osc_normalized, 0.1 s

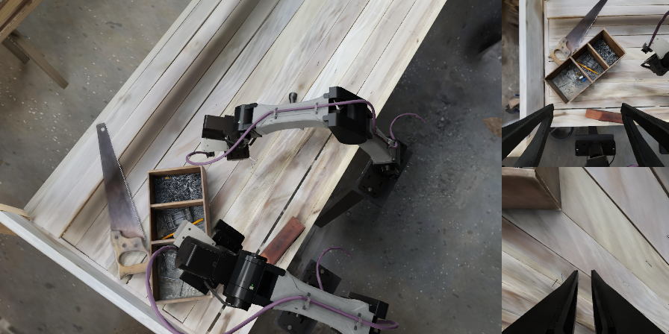R 410 -15 68, 17 6 -98, 65 -75 6, 17. L 277 270 314, 48 -1 -88, -1 -100 0, 90. Camera 162 256 1169, 15 -22 -96, -84 -55 0

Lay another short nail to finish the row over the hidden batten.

[-0.054, 0.013, -0.007, 0.005, 0.021, -0.049, 0.60, 0.000, 0.000, 0.000, 0.000, 0.000, 0.000, -1.00]
